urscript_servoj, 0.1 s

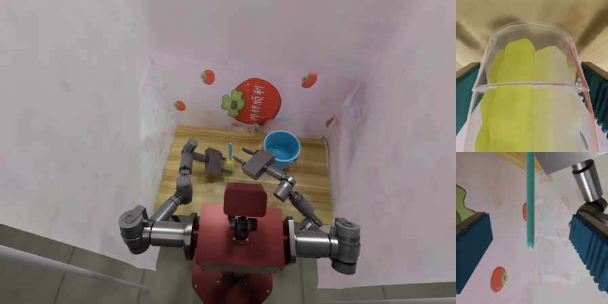R joints 127 -95 43 104 17 -61 11, 446 4 260, 60 72 -35, -77 64 0, 59. L joints 22 112 -1 28 -147 75 -73, 490 56 28, 10 -79 -61, 99 13 0, 67. Camera -157 31 1303, 51 3 -86, 6 -100 0
servoj([2.2101, -1.6508, 0.7560, 1.8110, 0.2962, -1.0595, 0.1930]) # right
rq_move(51) # right
servoj([0.3894, 1.9593, -0.0111, 0.4800, -2.5616, 1.3139, -1.2655]) # left
rq_move(23) # left

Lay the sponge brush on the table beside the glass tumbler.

servoj([2.2344, -1.6947, 0.7405, 1.6778, 0.2892, -0.9676, 0.1804]) # right
rq_move(54) # right
rq_move(78) # left
